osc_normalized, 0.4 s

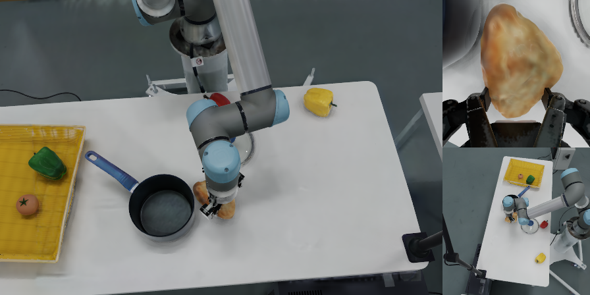R 569 370 32, 0 0 -100, -96 28 0, 68. Camera 841 521 1020, -39 -21 -90, -44 90 -2

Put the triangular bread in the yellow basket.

[0.002, 0.001, 0.134, 0.000, 0.000, 0.000, 0.37]
